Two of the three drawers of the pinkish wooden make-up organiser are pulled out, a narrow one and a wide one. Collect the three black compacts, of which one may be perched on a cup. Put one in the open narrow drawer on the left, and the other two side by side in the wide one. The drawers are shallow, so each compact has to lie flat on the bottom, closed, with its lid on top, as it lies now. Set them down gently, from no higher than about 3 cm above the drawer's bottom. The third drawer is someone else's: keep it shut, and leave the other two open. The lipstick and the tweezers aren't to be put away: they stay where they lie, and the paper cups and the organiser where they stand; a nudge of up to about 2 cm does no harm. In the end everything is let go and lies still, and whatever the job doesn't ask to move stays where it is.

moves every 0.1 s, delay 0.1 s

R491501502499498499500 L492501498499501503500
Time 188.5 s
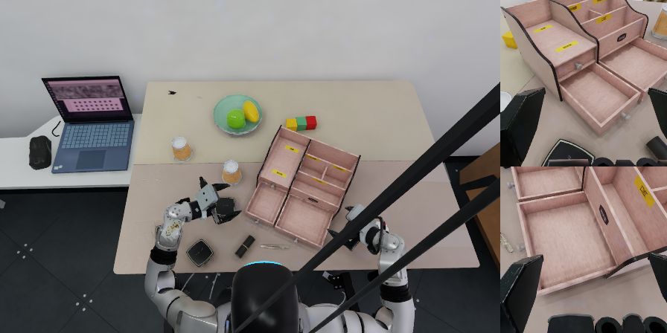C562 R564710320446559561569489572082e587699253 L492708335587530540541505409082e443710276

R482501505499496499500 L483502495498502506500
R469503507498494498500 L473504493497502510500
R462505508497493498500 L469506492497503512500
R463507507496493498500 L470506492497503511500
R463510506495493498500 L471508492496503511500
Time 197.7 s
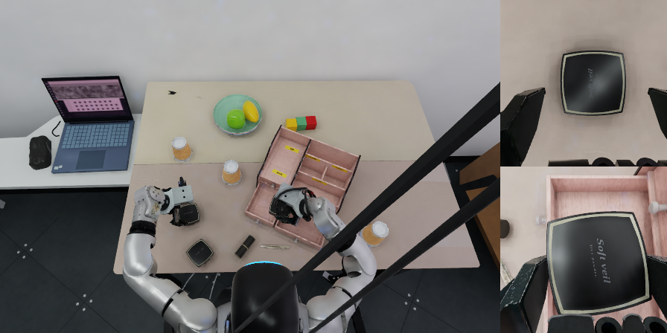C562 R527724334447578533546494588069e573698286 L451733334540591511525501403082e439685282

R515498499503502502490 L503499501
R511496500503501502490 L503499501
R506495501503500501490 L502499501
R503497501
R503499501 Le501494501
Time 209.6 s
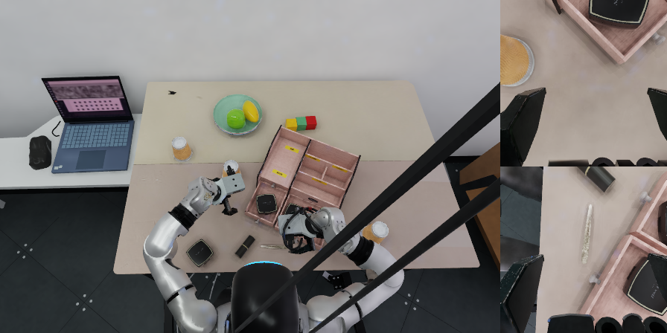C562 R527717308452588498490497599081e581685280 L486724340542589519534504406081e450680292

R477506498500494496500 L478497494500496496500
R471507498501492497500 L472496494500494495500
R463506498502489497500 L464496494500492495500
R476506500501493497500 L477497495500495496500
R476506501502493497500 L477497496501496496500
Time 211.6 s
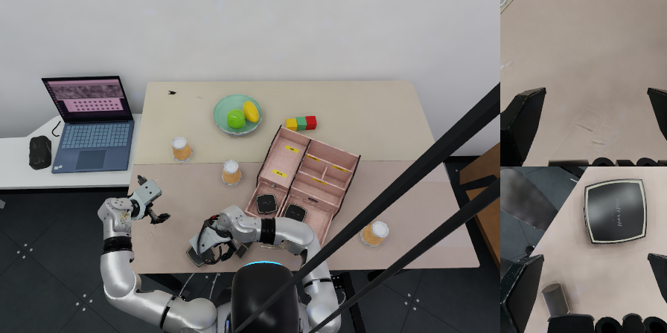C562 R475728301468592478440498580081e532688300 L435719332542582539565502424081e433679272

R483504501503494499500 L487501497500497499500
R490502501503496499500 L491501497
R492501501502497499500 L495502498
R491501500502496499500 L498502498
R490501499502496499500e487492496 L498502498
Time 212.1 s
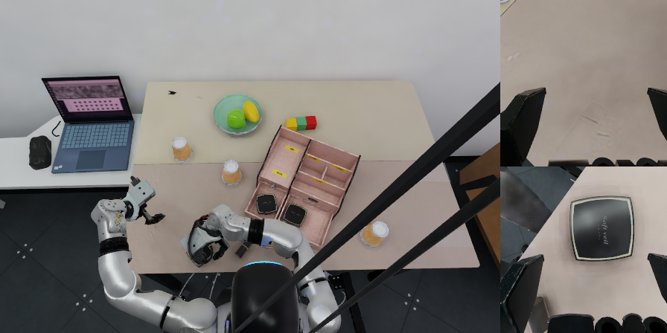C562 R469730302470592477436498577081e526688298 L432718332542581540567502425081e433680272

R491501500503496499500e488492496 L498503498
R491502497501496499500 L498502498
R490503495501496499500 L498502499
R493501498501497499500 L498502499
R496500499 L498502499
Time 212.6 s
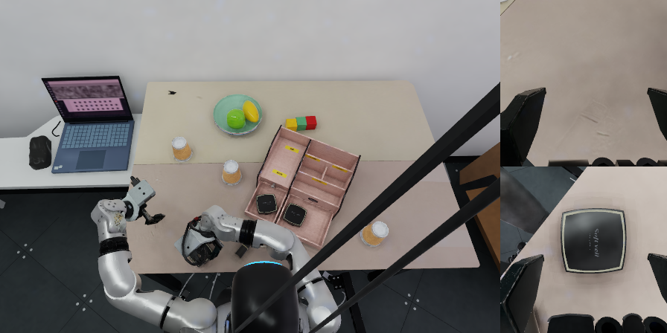C562 R466731302471593477434498575081e521686296 L432719332542582540567502426081e433680272

R498499499 L499502499
R498499498 L499502499
R498499497502497499500 L499502499
R498499497 L499502498
R498499497 L499502498
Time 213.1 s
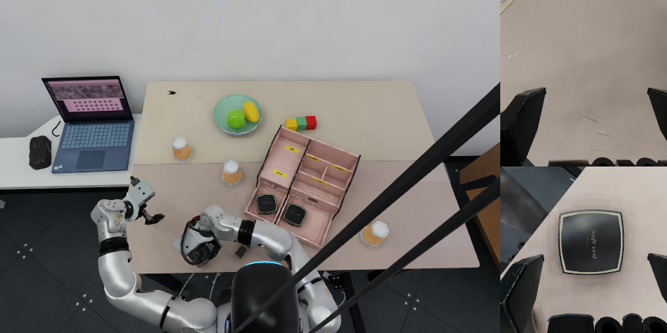C562 R465731302471593477433498574081e520686296 L431719332542582540567502426081e433680272

R499499497 L499502498
R499499498 L498501498
R499499498 L498501498
L498502498
L498502499
R499499499 L498501499
L498501498
R499499498 L499501499
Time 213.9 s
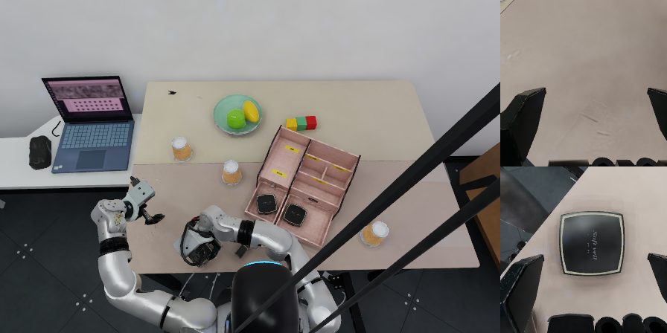C562 R465731302472593477433498574081e520686296 L431719332542582540567502426081e433680272

R499499498 L499501499
R499499498 L499501499
L499501499
L499501499
L499501499
L499501499
L499501499
L498501499
L498501499
L499502499
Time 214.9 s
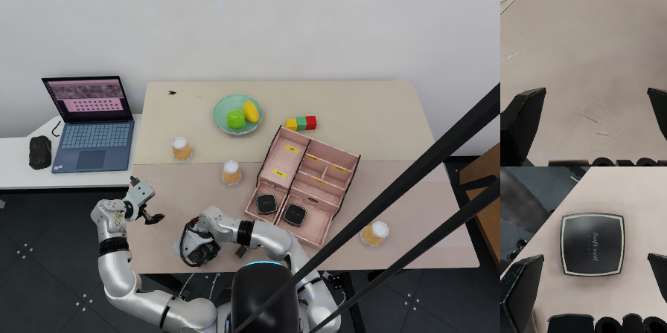C562 R465730301472593478432497573081e520686296 L431719332542582540567502426081e433680272

L499502498
R498510499 L499502498
R497520498 L498502498
R497526499 L498501499
R499526501 L498501499
R499523501 L499501499
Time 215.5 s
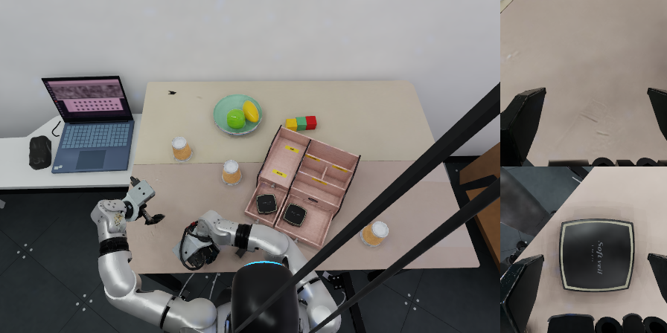C562 R464737300473593477431498573081e518689294 L431719332542582540567502426081e433680272

R500521501
R500514502
R501509502
R500504501500500500472 L499501499
R500503500500500500472 L499501499
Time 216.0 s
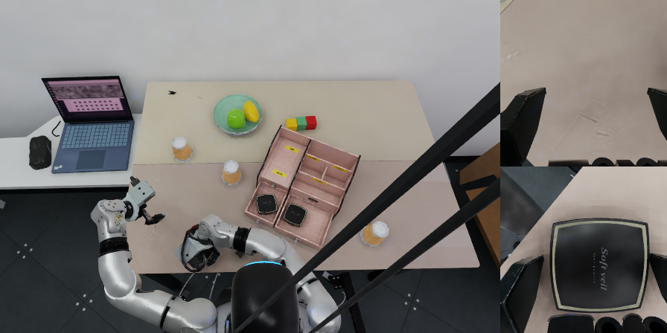C562 R464743300473593477432498573075e517693293 L431719332542582540567502426081e433680272

R500502500500500500484 L499501499
R501502500500501500487
R501502500500501500487
R501502500500500500487
R501502501
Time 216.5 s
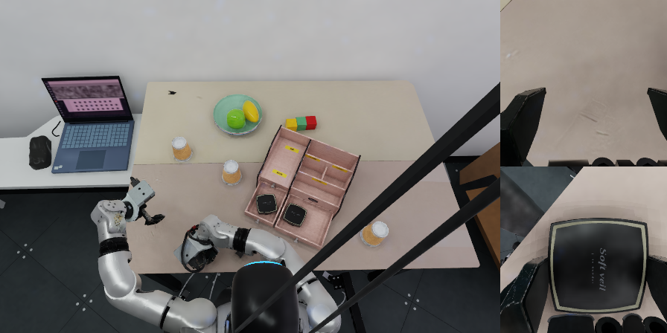C562 R463743300472593478432497573067e517693293 L431719332542582540567501426081e433680272

R501502501
R501494501
R501486501
R513479503500506500490
R525478504499512501490
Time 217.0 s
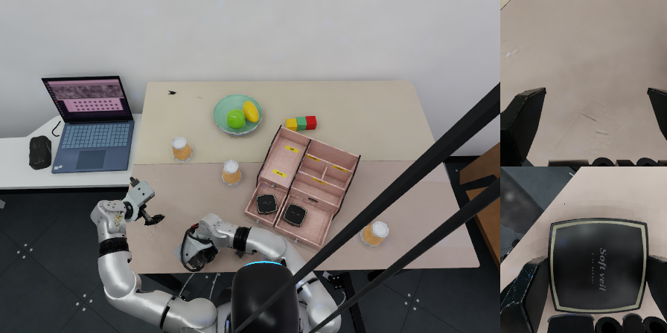C562 R464741301473594479432496573067e519691294 L431719331542582540567501426081e433680271

R534480503498515501490
R533483498497513501490
R530485499498512501490
R531487502499513501490
R533488503499514502490
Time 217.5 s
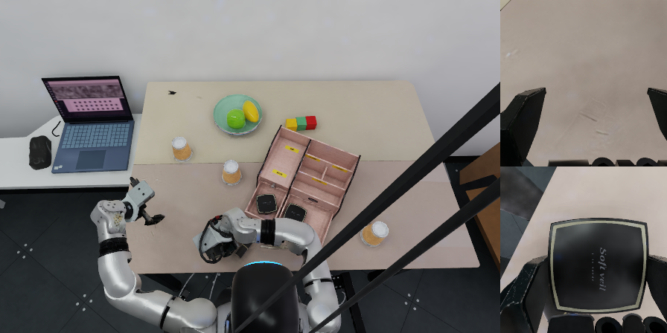C562 R480733305470594485449497586067e535688300 L431719331542582540567501426081e433680271

R533488504499514502490
R533489504499513502490
R534489505499514502490
R534490506499514502490
R534491506500513502490
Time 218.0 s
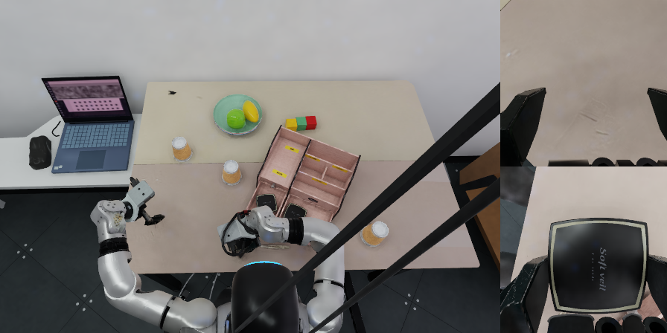C562 R496730309467594492470498595067e551688300 L431719331542582540567501426081e433680271

R535492507500513502490
R534492507500514501490
R534492507500514502490
R535493507500514502490
R535494508500514502490
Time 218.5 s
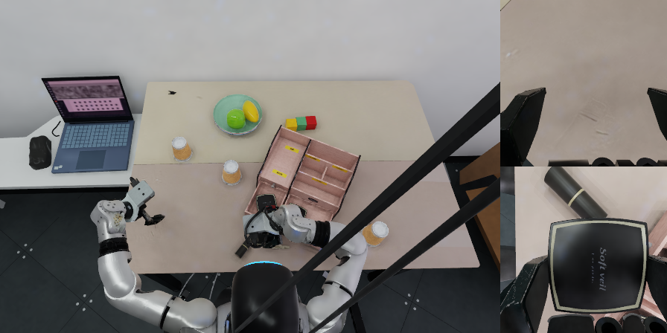C562 R511727312466594498489498599067e564687296 L431719331542582540567501426081e433680271

R534494508501513501490
R536495508501513501490
R535495508501513502490
R535496508500513502490e518501479
R536496510500514502490e516501480
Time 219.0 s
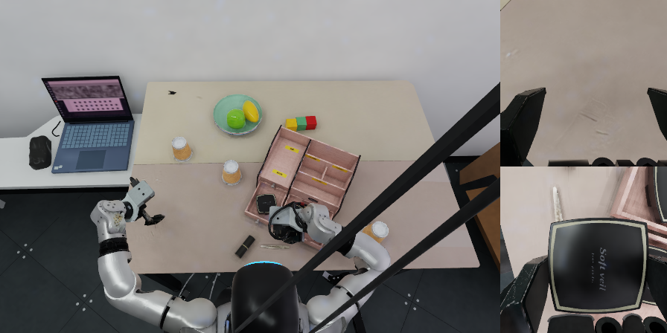C562 R530726316467594506513498599067e576685286 L431719331542582540567501426081e433680271

R537496513502514501490
R535496513504513500490
R530498510503511501490
R525499509502510501490
R520498508502508501490
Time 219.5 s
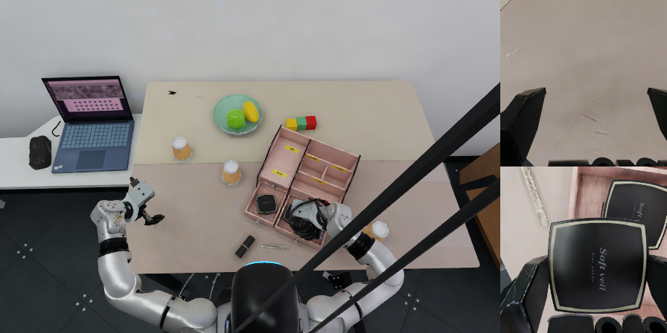C562 R544726320468594512531499595067e582685279 L431719331542582540567501426081e433680271

R517499506501506501490
R513499504501505500490
R510500503501504500490
R509502502501504500490
R510503503501504501490
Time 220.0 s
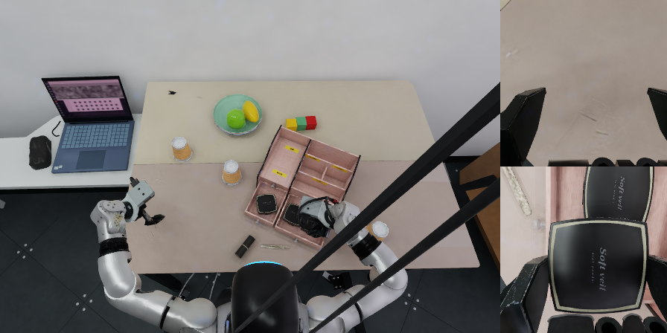C562 R549727322469594515538498593067e583684277 L431719331542582540567501426081e433680271

R509503503501504501490
R509502503501504501490
R508502503501503500490
R506500502
R504499502
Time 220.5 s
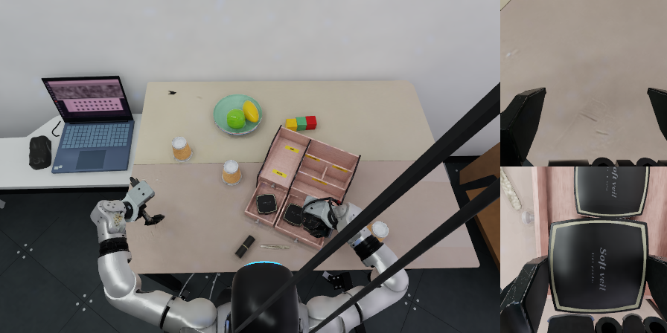C562 R552729322469594516541498591067e583685276 L431719331542582540567501426081e433680271

R504499501
R504499501
R503499501
R504499501
R504499501
R504499501
R503499501
R503499501
R503498501
R503498501
R503498501
R502499501
R502499501
R502499501
R502499501
R502499501
R502498500
R502498500
R503503502501501501490
R504507503502501501490
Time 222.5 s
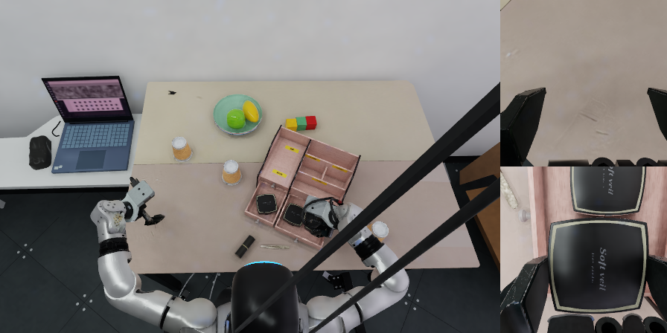C562 R553729323469594516542498591067e583685275 L431719331542582540567501426081e433680271

R504513503
R501515503
R500517502
R501518502
R502516501
